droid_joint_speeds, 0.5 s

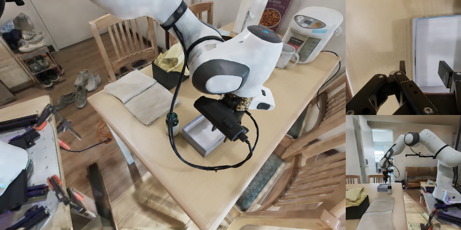R joints -11 46 -11 -91 9 135 -31, 645 -235 93, -3 -1 -100, -12 99 -1, 51. Camera 347 -418 586, 31 53 -78, 87 -50 1

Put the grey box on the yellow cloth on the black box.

[0.00, -0.01, 0.00, -0.01, 0.00, 0.01, 0.00, 0.43]
